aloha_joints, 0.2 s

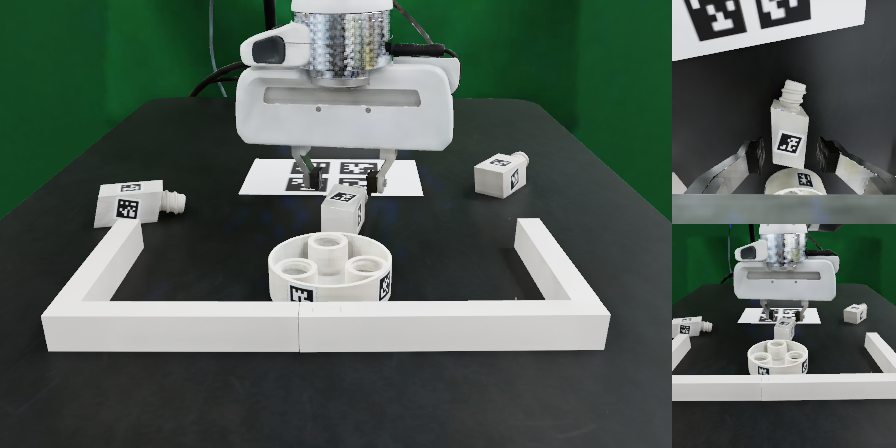R joints 5 22 -3 -144 8 167 50, 455 13 54, 1 0 -100, 19 98 1, 47. Camera 1049 17 263, -92 -2 -40, -2 100 0
[0.091, 0.393, -0.044, -2.515, 0.141, 2.918, 0.867, 0.59]

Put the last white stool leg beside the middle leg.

[0.179, 0.224, -0.066, -2.595, 0.131, 2.804, 1.025, 0.62]
